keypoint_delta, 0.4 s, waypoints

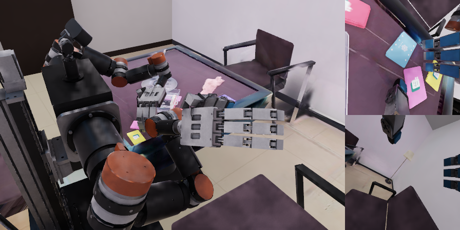R 196 418 600, 82 36 46, -48 -2 88, 140, tips -102 -34 150, -163 -199 128, -134 -218 126, -105 -236 123. L -122 752 1013, 15 99 -8, 25 -11 -96, 65, tips -101 57 140, -113 137 142, -86 155 141, -55 162 136. Camera 768, 0 57 82, 100 0 0

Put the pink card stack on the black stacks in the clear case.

Ri500500500m500500500r499499499 L501500501495501510501499489t500503499m507489497r505490496
